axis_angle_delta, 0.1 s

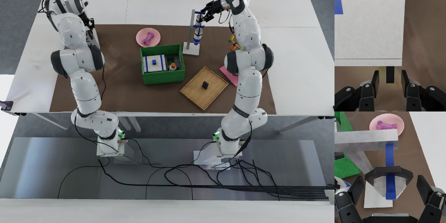R 740 -208 268, 10 74 -67, 99 -17 -4, 83. L 645 562 210, -2 -3 -100, 32 -95 2, 38. Camera -310 20 1193, 36 -1 -93, 1 -100 1

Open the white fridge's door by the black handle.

right position: -0.6 -3.6 3.3; rotation: 0.28 0.70 0.66 0.2; gripper: 8.4
left position: 0.5 0.1 -1.3; rotation: 0.46 -0.80 -0.38 1.1; gripper: 3.8
